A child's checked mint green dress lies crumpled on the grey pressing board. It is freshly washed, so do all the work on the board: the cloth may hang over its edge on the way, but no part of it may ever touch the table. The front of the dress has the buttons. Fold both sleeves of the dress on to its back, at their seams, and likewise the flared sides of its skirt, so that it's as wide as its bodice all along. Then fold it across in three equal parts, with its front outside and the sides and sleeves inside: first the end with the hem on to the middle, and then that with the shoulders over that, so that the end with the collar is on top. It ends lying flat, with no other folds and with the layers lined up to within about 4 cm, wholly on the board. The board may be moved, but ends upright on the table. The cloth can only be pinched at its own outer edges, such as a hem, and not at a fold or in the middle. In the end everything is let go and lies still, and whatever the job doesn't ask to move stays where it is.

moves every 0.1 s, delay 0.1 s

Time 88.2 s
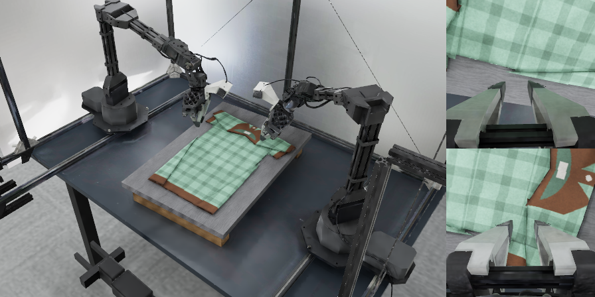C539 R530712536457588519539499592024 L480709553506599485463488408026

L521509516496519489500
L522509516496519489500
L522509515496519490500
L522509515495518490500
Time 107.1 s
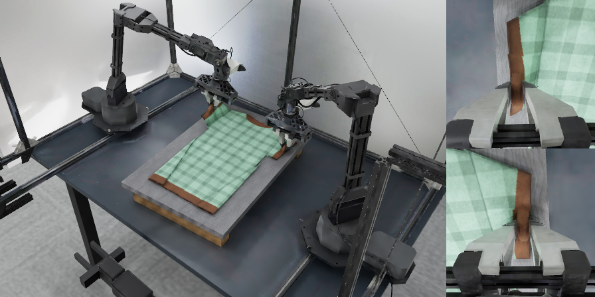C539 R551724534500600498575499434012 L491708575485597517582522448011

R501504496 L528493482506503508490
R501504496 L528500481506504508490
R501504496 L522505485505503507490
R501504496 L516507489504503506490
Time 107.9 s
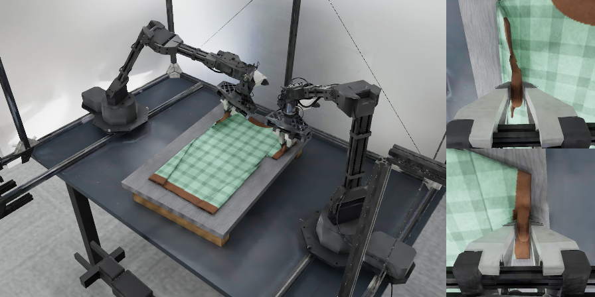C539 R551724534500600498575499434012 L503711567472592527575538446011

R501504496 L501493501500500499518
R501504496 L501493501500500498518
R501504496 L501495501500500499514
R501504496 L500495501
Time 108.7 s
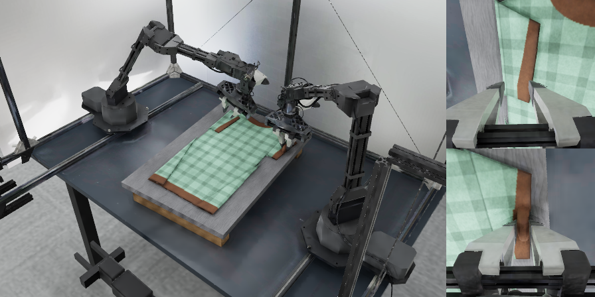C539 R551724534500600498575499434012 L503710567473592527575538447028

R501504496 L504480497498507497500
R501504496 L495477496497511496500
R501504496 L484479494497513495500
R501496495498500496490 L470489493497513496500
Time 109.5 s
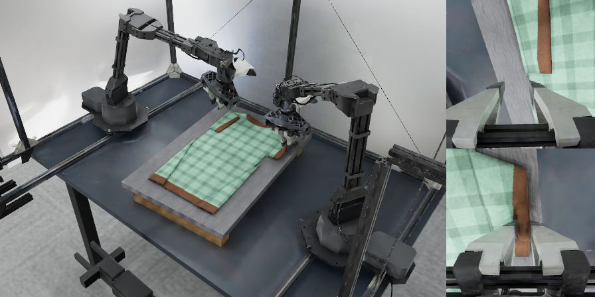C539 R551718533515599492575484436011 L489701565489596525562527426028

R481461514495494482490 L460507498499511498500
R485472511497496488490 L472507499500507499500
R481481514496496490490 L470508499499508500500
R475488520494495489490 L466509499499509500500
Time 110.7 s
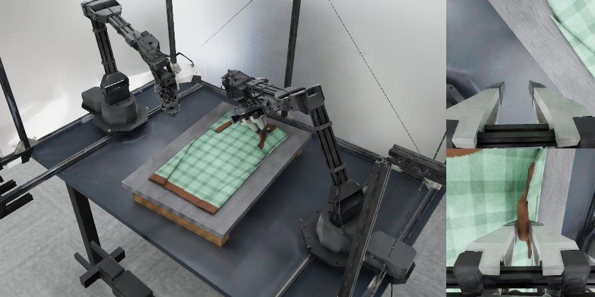C539 R533716545549584477572446457011 L453702555513598513523510403028

R499491502502500500517 L474515469499519496500
R500491501502500500517 L474515469499519496500
R499493501501500500513 L475515469498518496500
R499493501 L475515469498519496500
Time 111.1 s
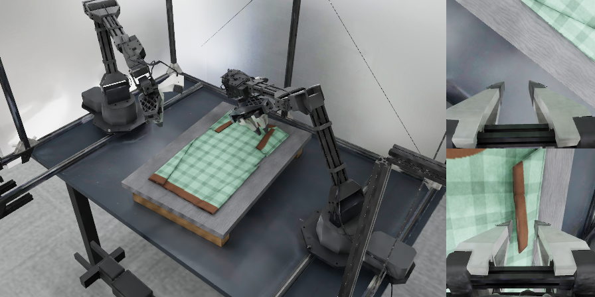C539 R533715545550584477572446456026 L444704544521598504501504400028

R496485502503499504500 L475515470499519496500
R492477502504499507500 L474516469499519495500
R486475493505493510500 L474517469499519495500
R482479483506488511500 L474518469500519495500
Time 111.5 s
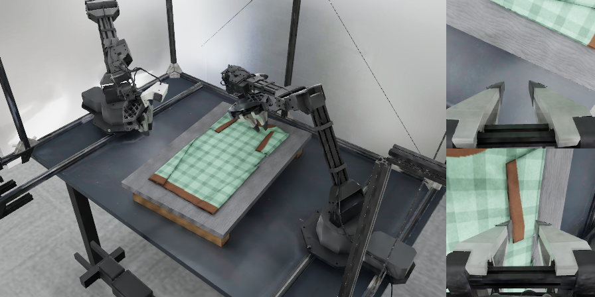C539 R531710545545587481576451456026 L436705532528596492478499403028

R478490472505483510500 L474519469500519496500
R477498466503482508500 L474519469500519495500
R479502465503481507500 L475517468499519495500
R481504465503481507500 L476516468499519495500
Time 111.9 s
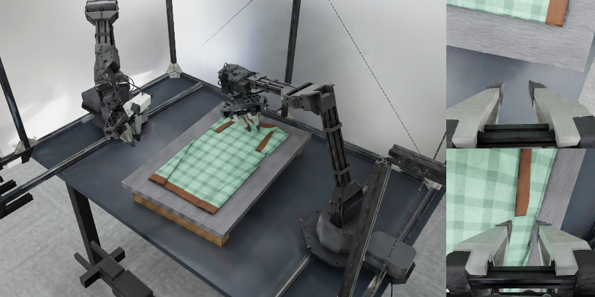C539 R522707535538592495588462472026 L427708522532593482456497410028

R482504465503481507500 L481514473499515496500
R482504465502482507500 L485513479500512497500
R482505465502481507500 L492512488502507498500
R482506465502481507500 L496511494502504499500
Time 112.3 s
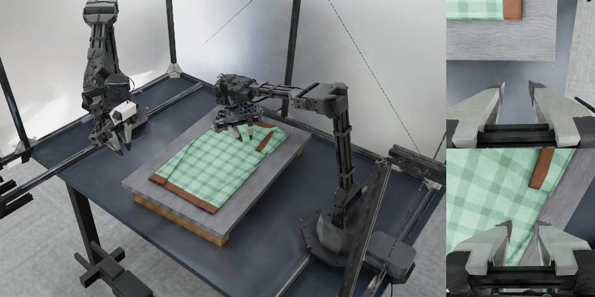C539 R515708524529595507595471492026 L422709515532591474444497417028

R482506465502481507500 L498510497502502500500
R481507465502481506500 L498510498
R481506465503481506500 L498510499503501500500
R482507465502481506500 L498510499503501500500
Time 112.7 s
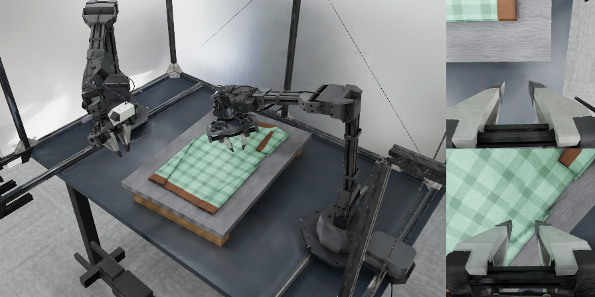C539 R507708512518597516597479514026 L422710515532591474443497418028

R482507465502481506500 L499508499
R482508465502481506500 L499504499
R482508465503481506500 L499502499
R482508465503481506500
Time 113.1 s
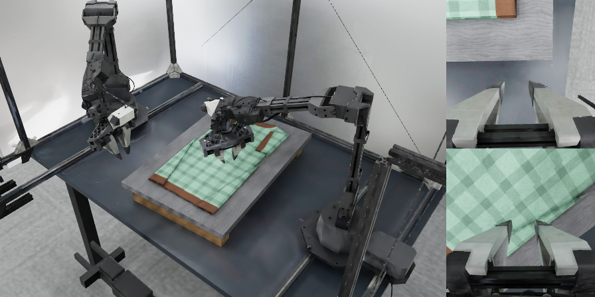C539 R500709500505597523593487535026 L422712515532592476443498418028

R482509466502481506500 L509500493
R482509466502481506500 L519500487
R482509466503481506500 L530500482
R482509465503481505500 L536500480
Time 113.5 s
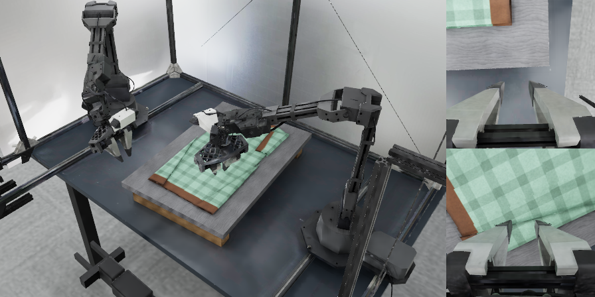C539 R493710488491596526583493556026 L426712510532592476441499419028

R481508465503480505500 L537500477
R483509467502481505500 L534499478
R490508479501488503500 L524499486
R492508483501490502500 L521498488
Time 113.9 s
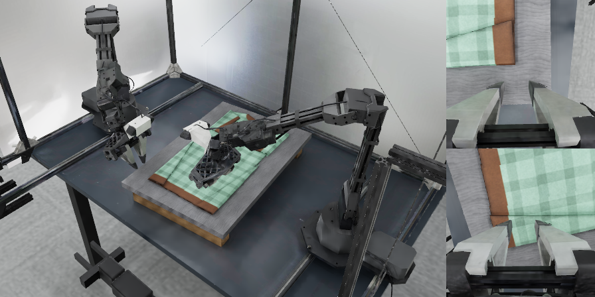C539 R486710476478594526569496572026 L437712503532592476442500419028

R493508485501491502500 L519498487
R493508484501491502500 L519498488
R494508485501492502500 L518498491
R497507490501495500500 L512498494
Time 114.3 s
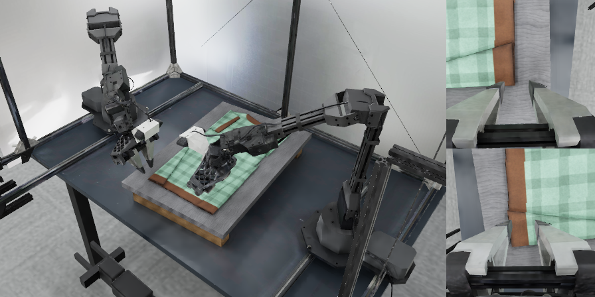C539 R483711471472593525562497578026 L442712499532592476441499419028

R498507493500496500500 L510497496
R499507496500497500500 L509497496
R500508496500497499500 L510497496
R500507495500497499500 L511498497
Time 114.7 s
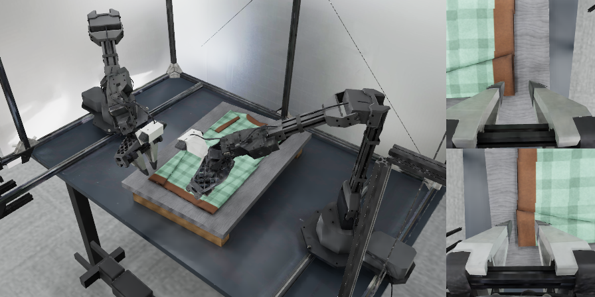C539 R482711470469592525559498581026 L445713497532592476441499419028

R500508494500497499500 L510497497
R499508494500497500500 L510497497
R500508496 L507497498
R501507498 L505497500
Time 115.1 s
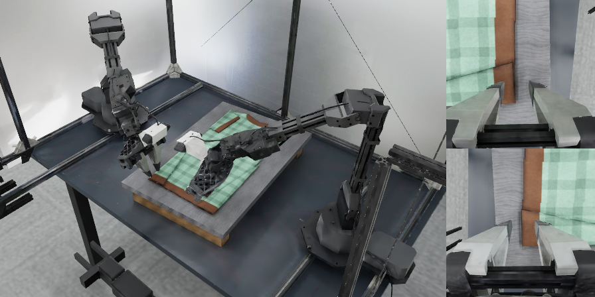C539 R481711468468591524557498582026 L447713495532592476442499419028

R502507499 L504497501
R503507499 L503496501
R503507499 L503496501
R503507499 L503496501
R501506499 L503497501
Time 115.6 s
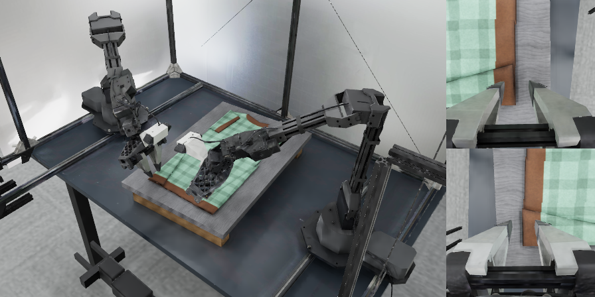C539 R481711468468591524557498582026 L447713495532592476442499419028

R501505500 L502497501
R501504500 L501497500
R500503500 L500497499
R501503500 L500498500
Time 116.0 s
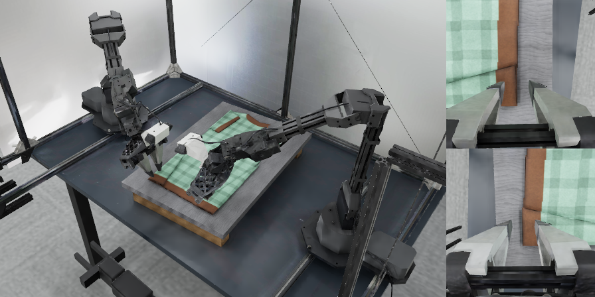C539 R481712468468592524556498583026 L448713495532592476442499418028

R501502500
hold
hold
hold
hold
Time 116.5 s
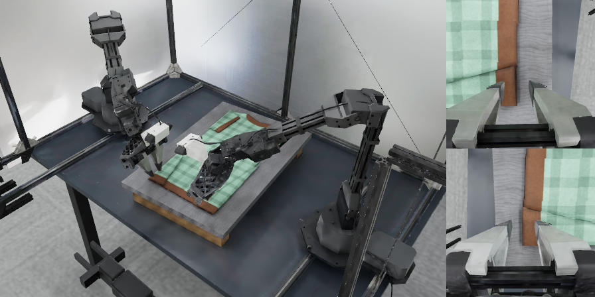C539 R481712468468592524556498583026 L448712495532592476442499418028

hold
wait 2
R502508501 L502508503500498500500
R505515502 L504514506
R504512502 L503514506501498500500
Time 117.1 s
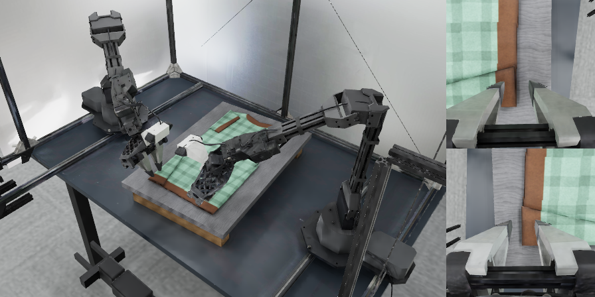C539 R482715468469592524555497583026 L448713496532591475443498418028

R502511503 L502516506
R501511502 L501519504
R501512502 L500521504
R501510503 L500521505
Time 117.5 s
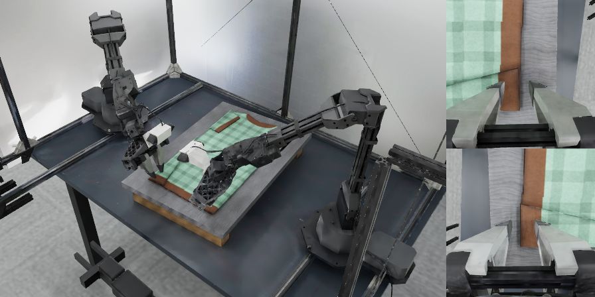C539 R483719467468592524555497583026 L449716496533591475444497417028

R501508502 L499520505
R500508502 L499520504
R500508502 L499520504
R500507503 L499520504
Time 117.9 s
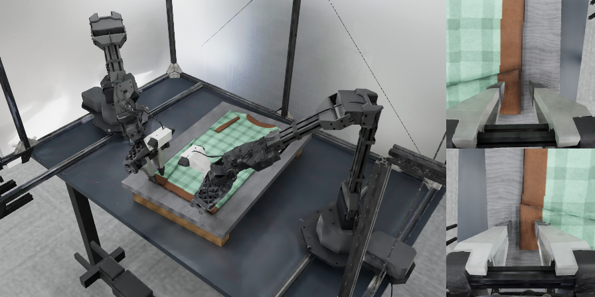C539 R483722467468592524555497583026 L449719496533591474444497417028

R501506503 L499517504
R501504502 L499514504
R503504502 L499512504
R503505502 L499511504
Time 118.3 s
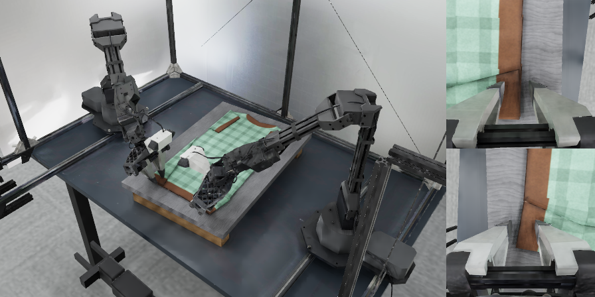C539 R482722468467591524554498584026 L449720496533591474444497417028

R503505502 L499511504
R503505502500503498473 L499509503502499501472
R503504501500502498473 L499507503501499501472
R503504500500501498485 L497506502501499501485
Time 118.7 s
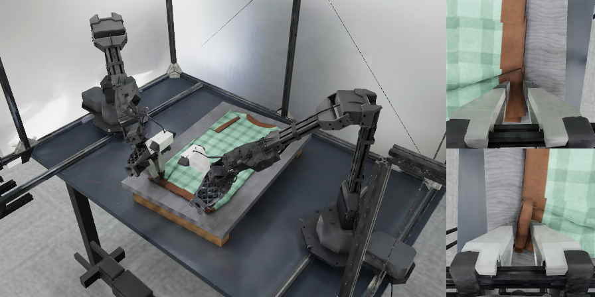C539 R482722468467591525556498583014 L450721496533591475444498417012

R503504500499501498487 L497507503502499501489
R503504500499501498487 L497506503502500501489
R503504500499501499487 L498505503502500501489
R503504500 L498505503
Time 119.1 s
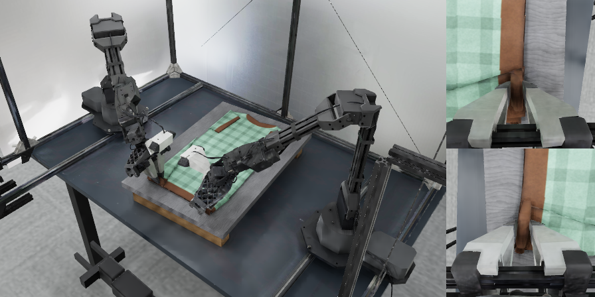C539 R482722468467591525556498583014 L450721496533591475445497417012

R502504500 L498505503
R502504500 L498505503
R503504499 L497505502
R503504499 L497505502
R502504500 L498505502
R502504500 L498506503
R502504500 L498506503
R502504500 L498505502
R502504500 L497505502
R502504500 L498505502
R502504500 L498505502
R502504500 L498506503
R503493501 L498494504501500502490
R504481502498501500490 L500482504500501503490
R505461506495502503490 L502462507495502505490
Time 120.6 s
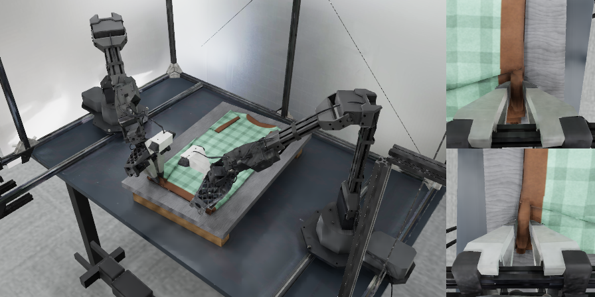C539 R484722468470592523556497583012 L449721498531592477444498417012

R503441511492502507490 L507441507489503507490
R504430518491503510490 L513427510486502506490
R508429521491503510490 L516425515485501506490
R513431527491502510490 L520427520485500505490
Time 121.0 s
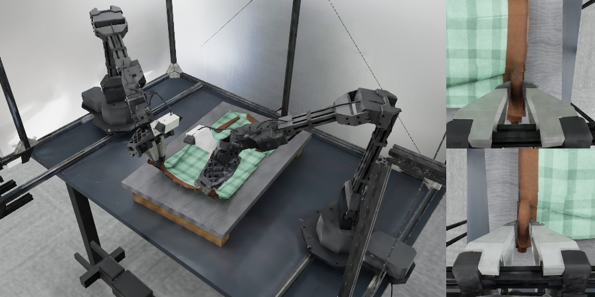C539 R487704472465592515557508582012 L452704503522592468442486420012

R516433531491502510490 L522430524486499505490
R518444534491502509490 L524440527486499505490
R518452533492502509490 L523448528487499505490
R518461531493501508490 L523458527488499505490
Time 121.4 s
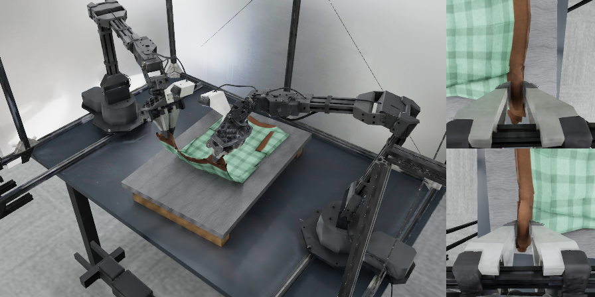C539 R494687484458591505557521580012 L460688514514589457444472422012

R518466530495501508490 L522463525489499503490
R518472531495501507490 L521469526490500503490
R518475532495501507490 L522472527490500502490
R519481534495501507490 L523477528490500502490
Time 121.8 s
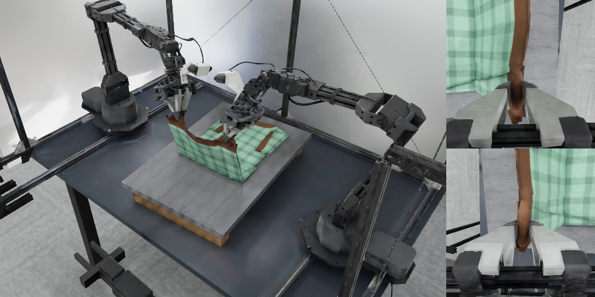C539 R502680494453588499556530577012 L468681524508586450447461424012

R519486534495501507490 L524481529491500502490
R519493534495501507490 L524487530491500502490
R519497534495500506490 L523492530492500501490
R518503534495500507490 L522500528492499501490
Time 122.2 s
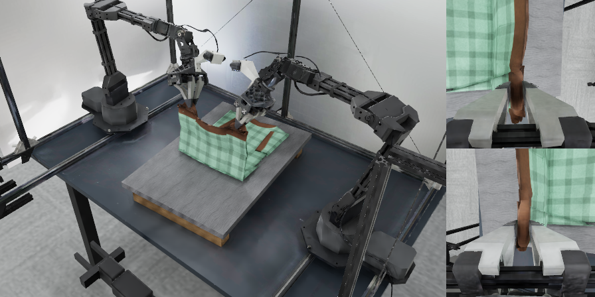C539 R510680506449585493554539575012 L476679536505582443449454428012

R518506532495501507490 L521508527493499503490
R517510530494501508490 L520515525492500504490
R515514529493501508490 L519519524492500505490
R514519526492500508490 L518522522491500505490
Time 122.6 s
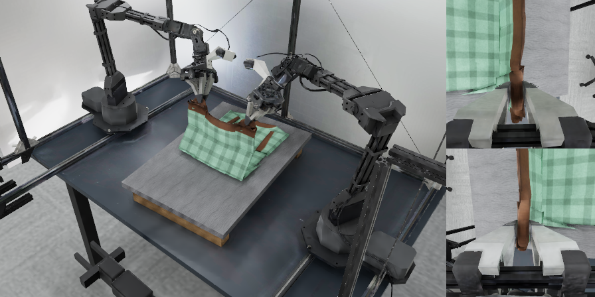C539 R517685516443581486551548571012 L483685546501578438452446431012

R514521524492500508490 L517524520491499505490
R513523522492500509490 L515526518491499505490
R512525521492501509490 L514527517491499504490
R511528519492501508490 L514528516491500504490
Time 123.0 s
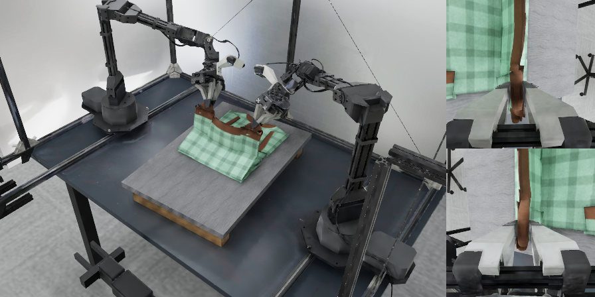C539 R522695524437574478547559565012 L488696553497573431456437436012

R510529517492501508490 L513529514490500505490
R509530514492501508490 L511531512490499505490
R507531512492501508490 L511532511490499505490
R506527510492500507490 L508527508490499505490
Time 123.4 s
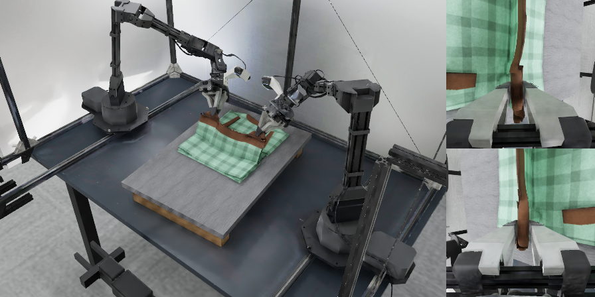C539 R526708529431566472543570558012 L492708558492565424461428443012

R505522508493500507490 L506524506492500505490
R502509505497500505490 L504512503494500502490
R500499505500500504490 L502503500497500500490
R499494504502499503490 L502496498
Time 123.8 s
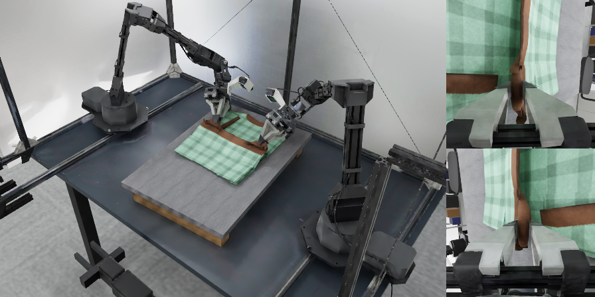C539 R528715530428561467540576552011 L493715561489560421465423446012

R498493504502499502490 L502495498
R499492505503500502515 L502496498498500498516
R499492505503500502515 L502495498498500498516
R499493503502500502512 L501496499499500499512
